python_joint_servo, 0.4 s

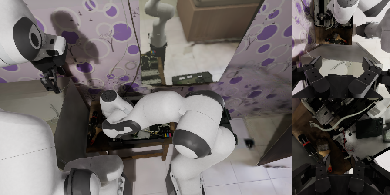R joints 25 -5 29 -143 3 150 48, 305 181 194, 13 15 -98, -65 -74 -20, 47. L joints 2 -38 6 -102 4 66 53, 270 298 626, 2 -1 -100, -100 -1 -2, 85. Camera -193 -4 1135, 57 -4 -82, -10 -99 -3
right.servo_j([0.436, -0.083, 0.506, -2.492, 0.048, 2.618, 0.837])
right.gripper.move(0.047)
left.servo_j([0.027, -0.656, 0.109, -1.781, 0.064, 1.146, 0.922])
left.gripper.move(0.085)

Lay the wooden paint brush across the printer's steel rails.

right.servo_j([0.575, 0.372, 0.457, -2.199, -0.368, 2.757, 1.021])
right.gripper.move(0.046)
left.servo_j([0.035, -0.639, 0.109, -1.759, 0.075, 1.126, 0.943])
